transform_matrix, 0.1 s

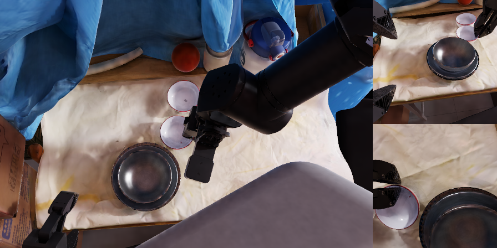R 378 -51 30, 12 15 -98, 48 85 20, 4. L 255 228 147, 54 -22 -81, -75 30 -59, 80. Camera 150 26 889, 29 -8 -95, -25 -97 0
right matrix: -0.866 0.485 0.125 0.378 0.500 0.852 0.154 -0.051 -0.032 0.195 -0.980 0.030; gripper: 0.004
left matrix: -0.374 -0.753 0.541 0.255 -0.927 0.301 -0.223 0.228 0.005 -0.585 -0.811 0.147; gripper: 0.080

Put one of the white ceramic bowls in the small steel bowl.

right matrix: -0.865 0.487 0.124 0.375 0.502 0.851 0.156 -0.051 -0.029 0.197 -0.980 0.040; gripper: 0.000
left matrix: -0.375 -0.753 0.541 0.255 -0.927 0.302 -0.223 0.228 0.004 -0.585 -0.811 0.147
